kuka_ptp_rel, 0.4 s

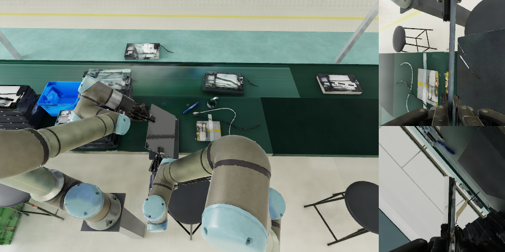R joints 165 -67 124 -59 162 -228, 235 86 137, 100 5 0, -3 68 -73, 9. L joints 71 -92 134 -150 -136 -27, 379 135 179, -5 -73 -68, -3 68 -73, 9. Camera -172 -46 981, 54 0 -84, 1 -100 1

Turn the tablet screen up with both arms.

R: PTP_REL {A1 0.07, A2 -0.03, A3 0.03, A4 -0.01, A5 -0.14, A6 -0.10}
R: GRIP(0.2)
L: PTP_REL {A1 0.55, A2 -0.44, A3 -0.07, A4 0.79, A5 -0.26, A6 0.62}
L: GRIP(39.9)
